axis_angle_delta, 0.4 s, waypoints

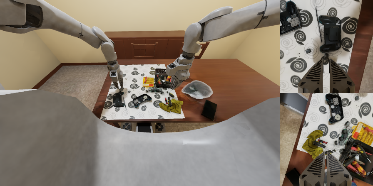R 167 -211 125, 0 0 -100, 94 34 0, 4. L 262 212 38, 0 0 -100, -16 99 0, 23. Base. Head 0 51. Camera -238 25 560, 64 1 -77, 0 -100 -1

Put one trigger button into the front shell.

right position: 0.0 0.0 0.0; rotation: -0.34 0.40 -0.85 0.1; gripper: 0.5
left position: -0.6 0.3 -0.4; rotation: 0.06 -0.02 -1.00 4.2; gripper: 2.9
base: -0.1 -0.1 0.0
head: 0.0 -0.3
